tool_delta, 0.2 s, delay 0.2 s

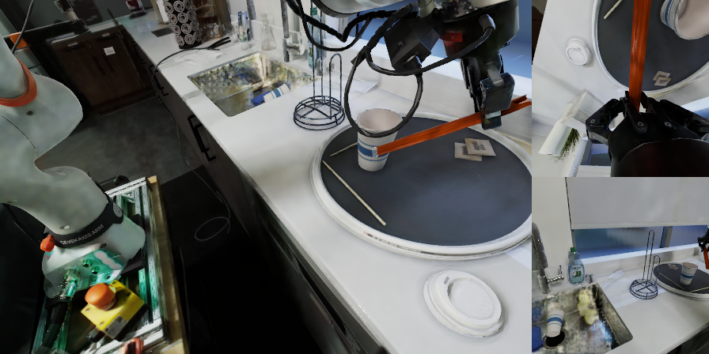R 300 253 351, 37 92 -13, 25 4 97, 25. Camera 464, -11 68 73, 99 16 0

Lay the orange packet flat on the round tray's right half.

R503502586497523498475
